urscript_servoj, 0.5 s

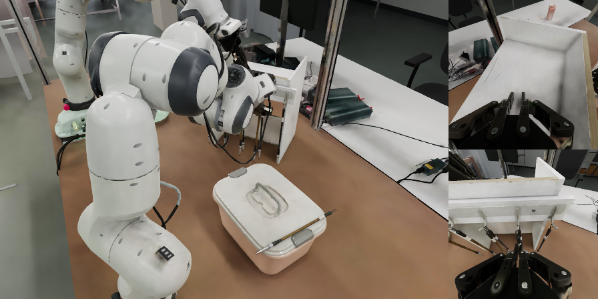R joints 26 9 10 -133 0 186 -1, 553 -122 273, 57 43 -71, 60 -80 0, 7. L joints -9 20 -31 -101 19 148 -13, 630 93 333, 42 -30 -86, -56 -83 1, 23. Camera -12 -938 878, 36 70 -62, 89 -46 -1
servoj([0.4546, 0.1534, 0.1695, -2.3283, 0.0067, 3.2546, -0.0213]) # right
rq_move(236) # right
servoj([-0.1534, 0.3427, -0.5329, -1.7708, 0.3365, 2.5761, -0.2309]) # left
rq_move(188) # left

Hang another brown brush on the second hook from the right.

servoj([0.4983, 0.2282, 0.1242, -2.2631, -0.0020, 3.2761, -0.0225]) # right
rq_move(255) # right
servoj([-0.1641, 0.3826, -0.5134, -1.7809, 0.3672, 2.6023, -0.2430]) # left
